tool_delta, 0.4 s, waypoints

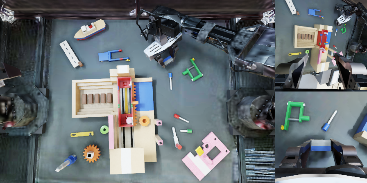R 125 652 208, 30 86 -42, -82 1 -57, 40. L -254 305 61, 49 86 11, 84 -50 18, 61. Camera 699, 0 99 12, 100 0 0

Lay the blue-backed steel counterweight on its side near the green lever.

R633470399500499502460 L500500500500500500500
